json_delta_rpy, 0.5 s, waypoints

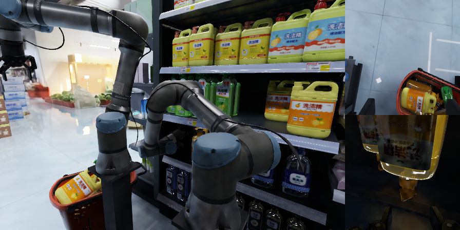R 655 230 196, 88 -33 35, 35 94 -1, 52. L -184 667 530, 7 36 -93, 99 10 12, 88. Camera -396 -396 538, 77 60 -21, 61 -79 0

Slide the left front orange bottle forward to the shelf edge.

{"right": {"position": {"x": 80.5, "y": -30.2, "z": 0.0}, "rotation": {"roll": -0.1, "pitch": -0.4, "yaw": -1.9}}, "left": {"position": {"x": 0.1, "y": -0.1, "z": -0.1}, "rotation": {"roll": 0.0, "pitch": 0.0, "yaw": 0.1}}}
